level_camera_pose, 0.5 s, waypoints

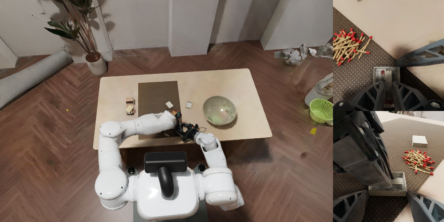R 80 1253 573, -63 47 61, 69 0 72, 49. L 63 1238 581, 31 90 31, 71 0 -70, 8. Camera 1262, 0 87 49, 100 1 0
R520813393437547561569500572049 L516810395531590531571500430008

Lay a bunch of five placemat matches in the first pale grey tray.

R520813393437547561569500572047 L516810395531590531571500430020
